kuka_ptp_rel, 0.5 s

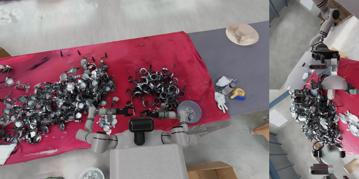R joints 1 108 -92 -76 -61 -90 202, 233 -39 236, 8 100 2, -57 6 -82, 30. L joints -17 -99 102 66 55 82 -23, 274 34 213, 0 -99 -12, -59 10 -80, 55. Camera -170 31 1421, 47 -2 -88, -6 -100 -1

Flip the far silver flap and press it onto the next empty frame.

R: PTP_REL {A1 0.04, A2 1.82, A3 -0.44, A4 1.93, A5 0.22, A6 -0.45, A7 -2.16}
R: GRIP(30.0)
L: GRIP(40.1)
